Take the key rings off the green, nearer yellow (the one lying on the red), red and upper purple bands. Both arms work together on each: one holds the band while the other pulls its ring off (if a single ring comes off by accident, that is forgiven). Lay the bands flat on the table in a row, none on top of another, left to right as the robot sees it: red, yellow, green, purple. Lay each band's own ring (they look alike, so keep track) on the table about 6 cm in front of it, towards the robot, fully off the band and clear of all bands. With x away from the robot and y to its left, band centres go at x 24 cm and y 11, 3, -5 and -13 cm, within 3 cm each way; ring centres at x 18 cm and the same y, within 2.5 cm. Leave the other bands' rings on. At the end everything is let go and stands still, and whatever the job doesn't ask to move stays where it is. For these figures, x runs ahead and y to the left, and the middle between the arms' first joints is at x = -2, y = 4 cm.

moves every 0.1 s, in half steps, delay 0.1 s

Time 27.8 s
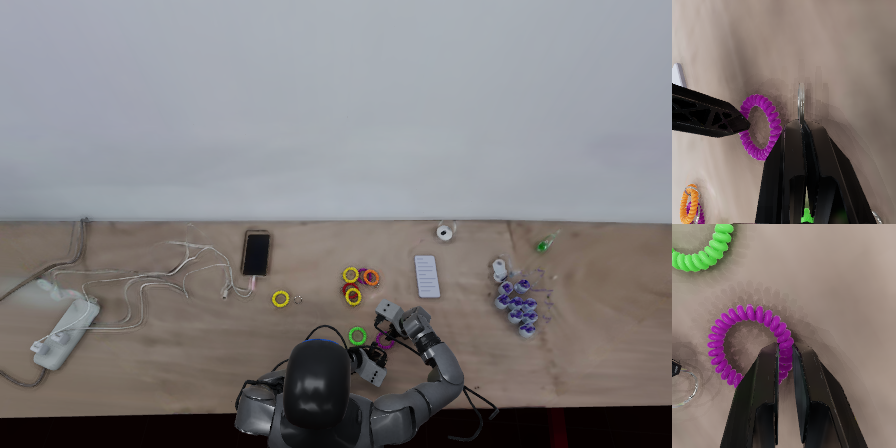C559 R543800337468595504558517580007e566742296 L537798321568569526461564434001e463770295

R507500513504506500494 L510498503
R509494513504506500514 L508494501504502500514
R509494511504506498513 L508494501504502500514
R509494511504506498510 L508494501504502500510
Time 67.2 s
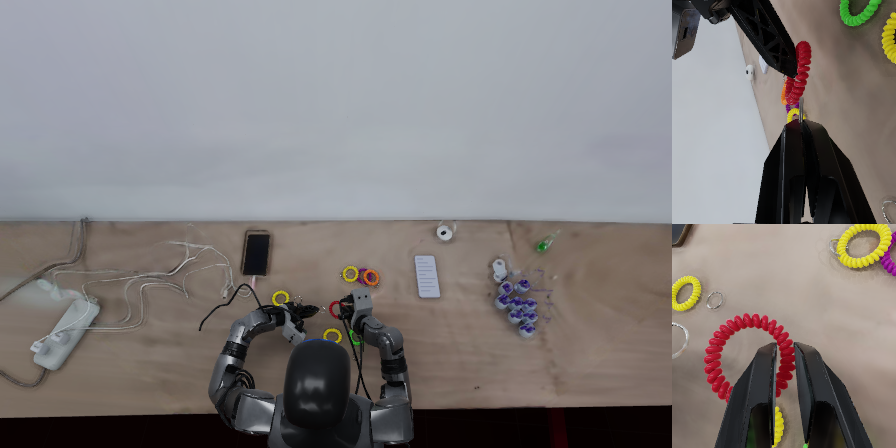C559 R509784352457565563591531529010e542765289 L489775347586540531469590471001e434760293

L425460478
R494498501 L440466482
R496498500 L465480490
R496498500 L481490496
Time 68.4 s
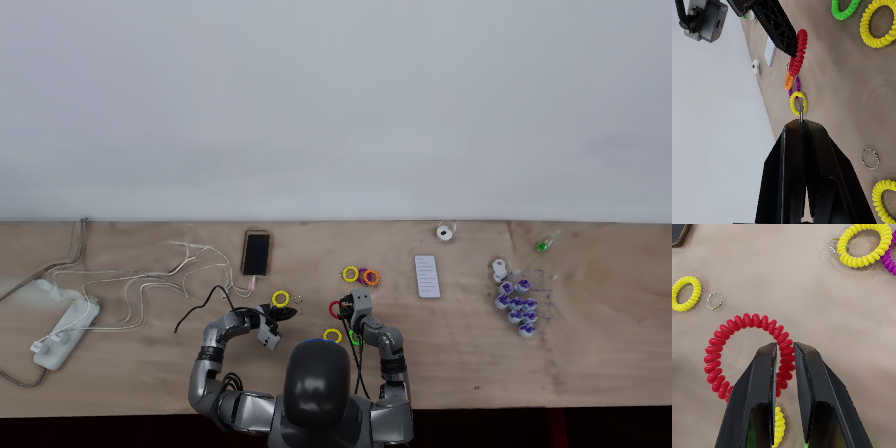C559 R509784352457565563590531529010e541765289 L477769343587539531470591471001e427755289

hold
R489506495502496498491 L493506493
R479510492501492494491 L487512487498500504500
R456522480504482483491 L473524473497498510500
R439534472504478476491 L462534462495496515500
R420542466505472469491 L455542452496498517500
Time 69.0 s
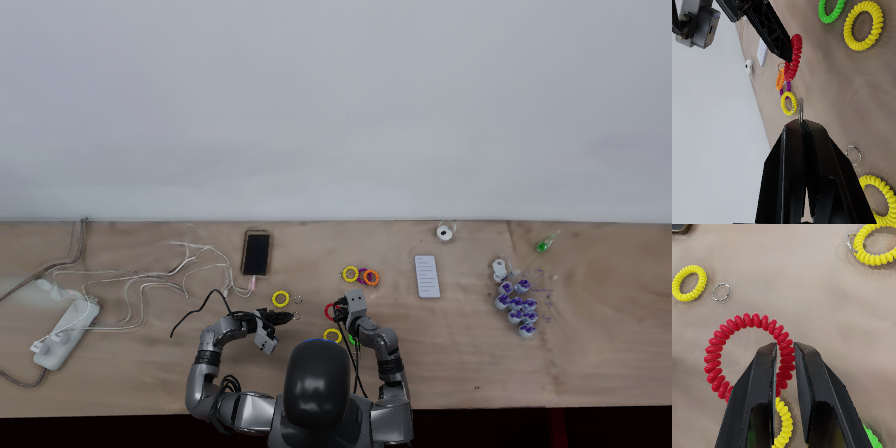C559 R503786350457567560590524537010e539765289 L473774338585544531466588468001e425754285

R410548461504468465491 L451540453496498519500
R422552466505470467491 L449542451496498521500
R435554471505476471491 L447544449494498521500
R460552480504484481491 L457544452496498519500
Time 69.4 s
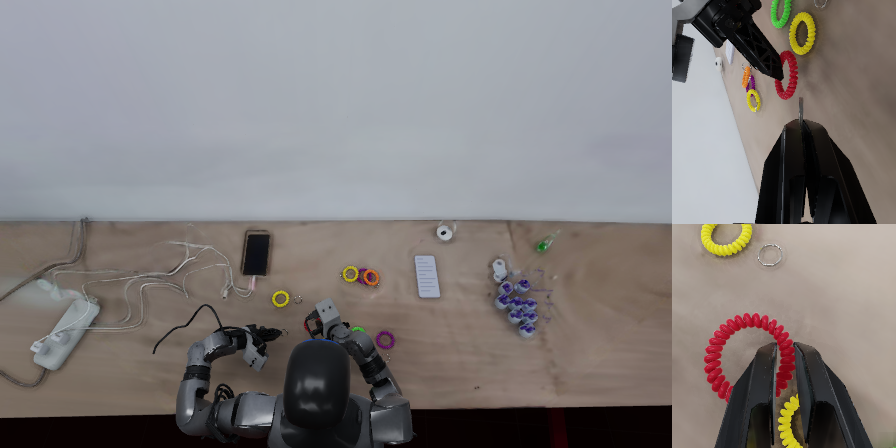C559 R490793344458572555585510552010e535765290 L466780330580552530459584464001e423753277

R475546489503490488491 L465544453496498519500
R491534495503496494491 L504540465497496514500
R498526498 L542536476497498510500
R498514500 L577534490499498506500
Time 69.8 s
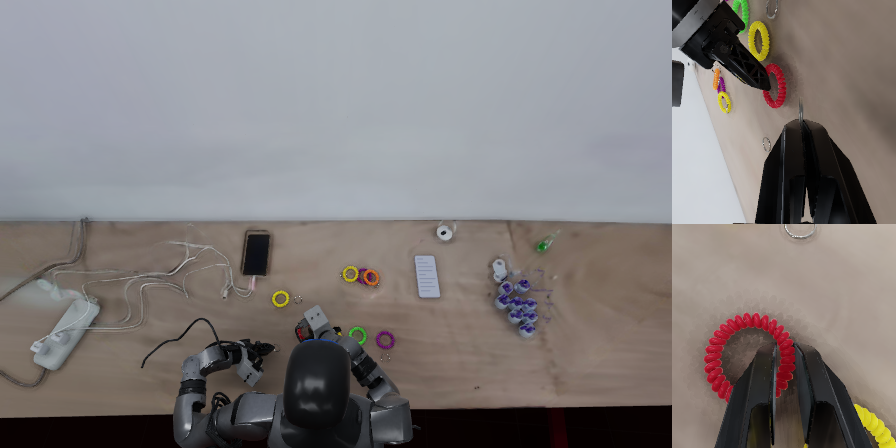C559 R485799342459574554582504557010e534765290 L463787323575559530453579461001e424754270

R504512500 L592538495
R504508498500500498514 L580542498
R504506498500500500510 L560548500
R504506498500500498507 L532544497496502504500
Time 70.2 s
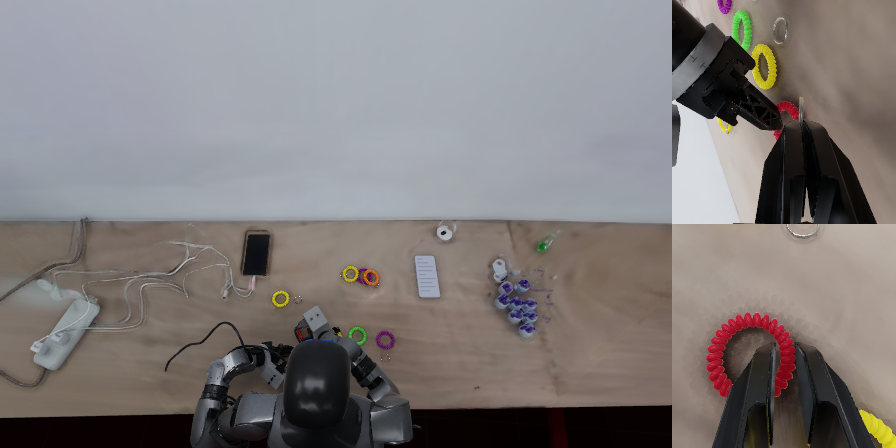C559 R485800343459574554582504557016e534765290 L477792323574560531452579461001e430761269

R504506498 L518536496
R502496498 L508524495
R504490496 L507514493
R515474492500502502500 L507508493498502500514
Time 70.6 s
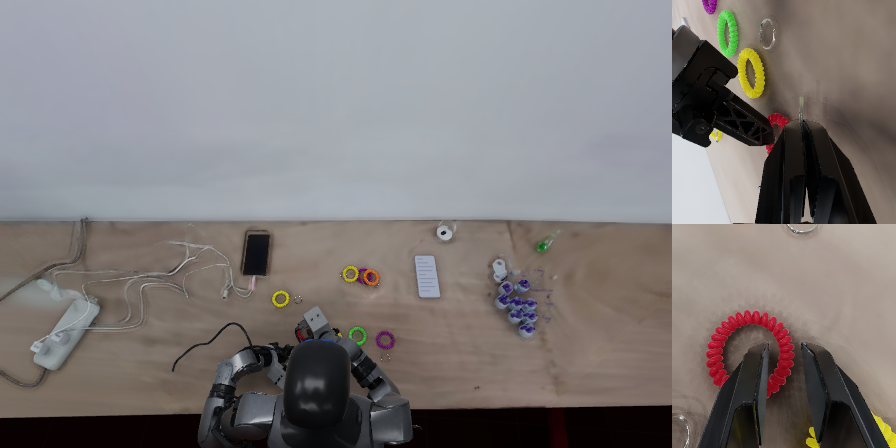C559 R486800342460574554582502557020e535766289 L479796324573561530451578461001e433764270

R528462495502504504500 L507506493498502500514
R562460498507510505500 L507506493498502500510
R589460501511514505500 L505506493
R611460505515518507500 L499500494
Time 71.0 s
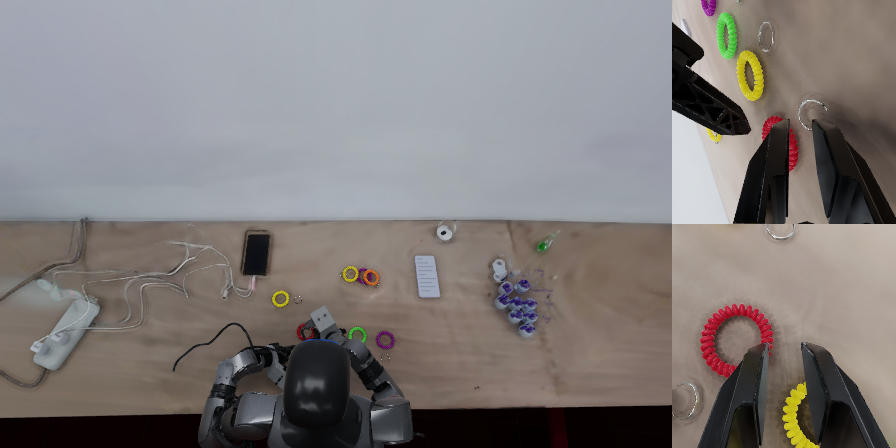C559 R496795341463572558585501553020e540766286 L480797323573562530451578461014e433764269

R613456506519518508500 L491492493
R620456510521518510500 L479476490
R620452514521518512500 L469460491
R622452516521518512500 L461446494
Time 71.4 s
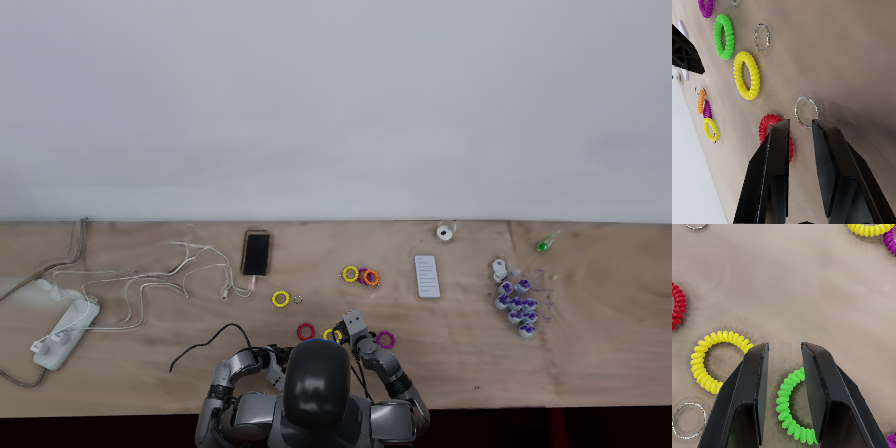C559 R514791341467567567590500544020e552764277 L477795322572563529450577460014e431762269

R624452515521520510500 L458440498
R624454515523520508500 L458440502
R620452516523520508500 L458440504
R598462516519518506500 L468452505
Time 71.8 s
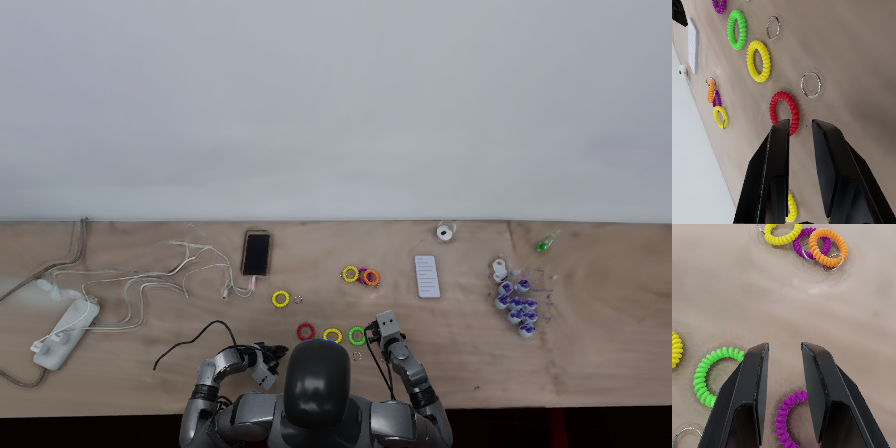C559 R537784342472557577594501533020e562758267 L469786321572563528449576460014e425755268

R578470514515514505500 L476464504
R545480509508508501500 L486480505
R528490503504504500500 L490490503
R514494501 L494496503
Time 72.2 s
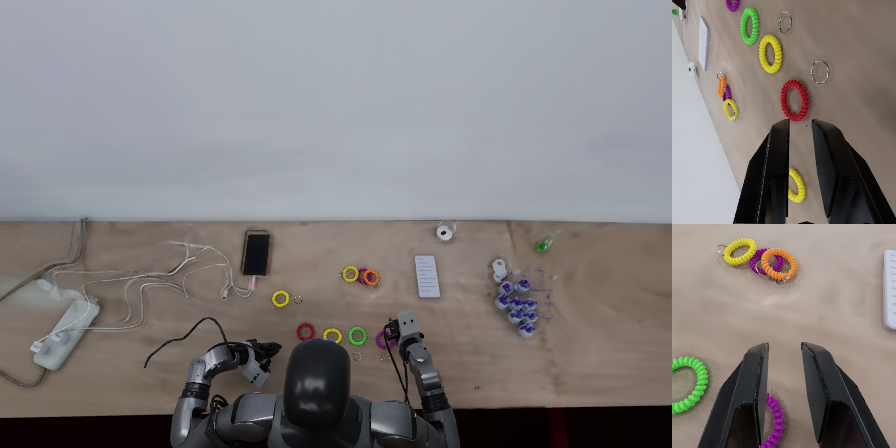C559 R545781344474552582596502529020e564756263 L466781321573562529450577461014e422751268

R512496501 L494498503
R512496501 L494498503
R512496501 L494498503
R510498501 L496498500
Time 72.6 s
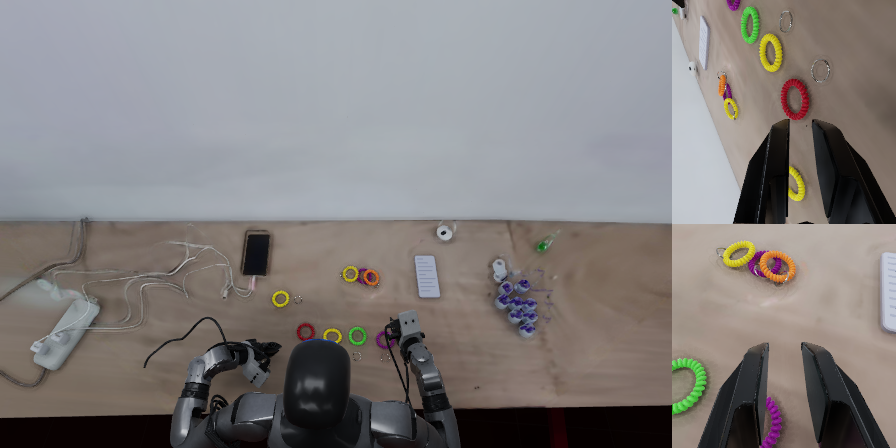C559 R546781344475551582596502529020e564755263 L466781322573562529450577461014e422751268

R506500499
hold
hold
hold
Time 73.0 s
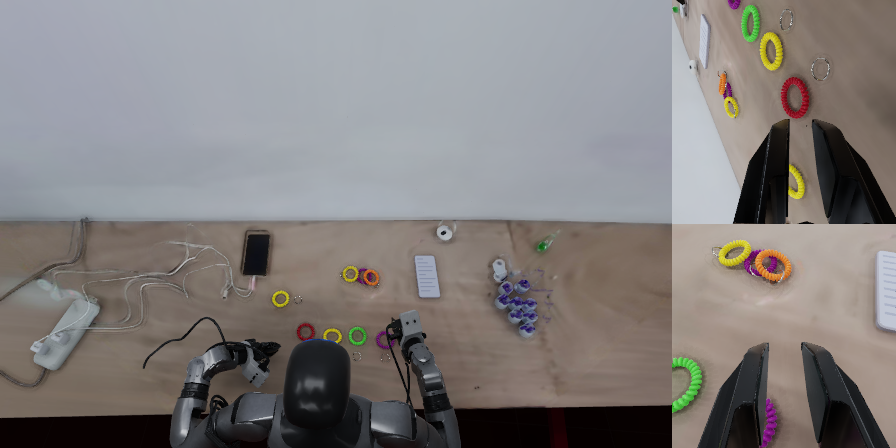C559 R547781344475552582596501528020e564755263 L466781322573562529451577460014e422751268

hold
hold
hold
hold
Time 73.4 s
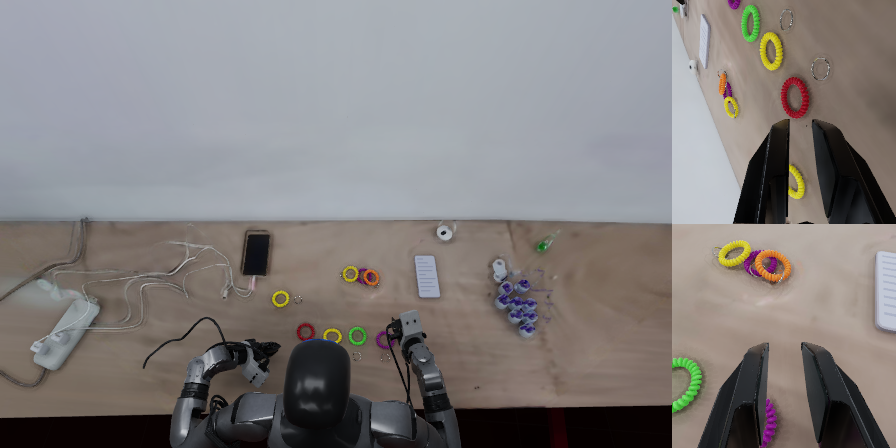C559 R547781344475551582596501528020e564755263 L466781322573562529451577460014e422751268

hold
hold
hold
hold
